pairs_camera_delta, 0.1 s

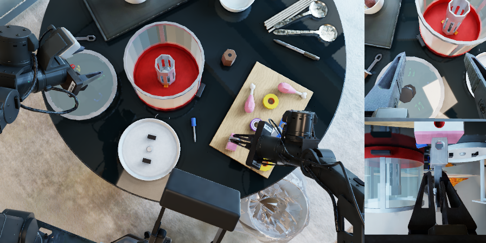R 140 49 873, -71 -15 69, -34 93 -15, 7. L -206 -132 734, 59 -35 73, 62 77 -12, 66. Camera 960, 0 -16 -99

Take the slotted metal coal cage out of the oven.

R: position x=+0 y=+0 z=+0 rotation rx=+0.0 ry=-0.1 rz=+0.0 grip=-7 | L: position x=+30 y=-5 z=-2 rotation rx=-1.1 ry=-1.4 rz=+0.1 grip=+1
